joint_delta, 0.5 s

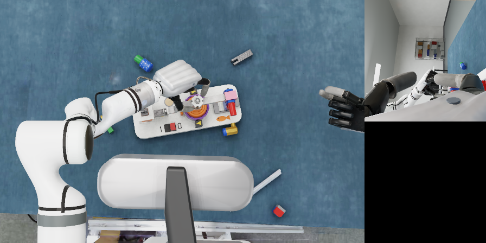R joints 23 -72 72 -53 121 74 -100, 418 -304 217, 62 78 5, 5 2 -100, 23, tips -1 95 123, -16 115 150, -14 79 81, -30 80 71, -46 83 61. L joints -92 -87 34 -77 66 60 -38, 403 7 149, -45 -54 -71, 76 -65 2, 39, tips 1 87 128, 20 123 148, 18 80 82, 34 81 71, 54 79 71. Camera 199 41 1120, 15 0 -99, 1 -100 0

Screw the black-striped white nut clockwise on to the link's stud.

R500500500500500500500503t500500500l500500500 L457505426278165548735506t500500500i500500500
